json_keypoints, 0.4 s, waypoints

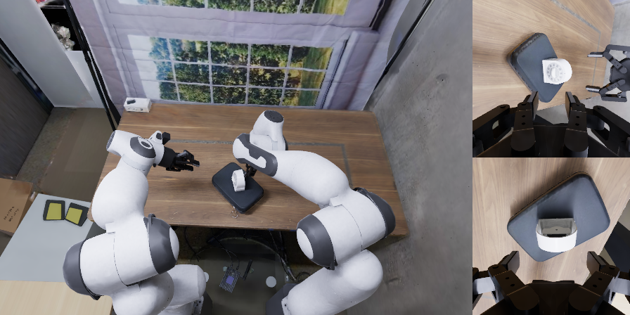R 495 9 220, -4 27 -96, -98 -20 -1, 85. L 454 220 279, 14 -71 -69, 10 -68 73, 36. Camera -112 33 1251, 53 1 -85, 3 -100 1
{"right": {"points": [499.3, -23.0, 335.2, 546.0, 19.5, 220.4, 443.1, -1.2, 219.0]}, "left": {"points": [437.3, 305.2, 361.3, 456.4, 200.6, 299.0, 450.8, 238.5, 258.6]}}

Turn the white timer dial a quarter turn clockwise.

{"right": {"points": [493.7, -26.7, 341.6, 538.8, 13.3, 225.3, 435.7, -6.3, 226.0]}, "left": {"points": [437.2, 305.2, 362.0, 456.4, 200.6, 299.7, 450.9, 238.4, 259.3]}}
